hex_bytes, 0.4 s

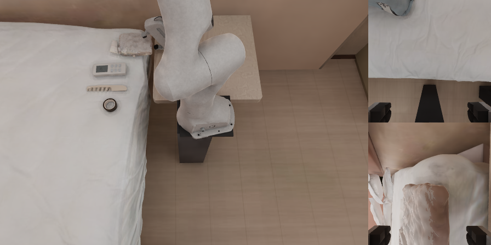R -145 849 705, -89 46 0, 46 89 4, 78. L -268 574 -297, 2 100 0, -4 0 100, 78. Camera 936, 0 93 36, 100 0 0

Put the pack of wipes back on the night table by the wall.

8007F88198017F17FA000800800800800800800000
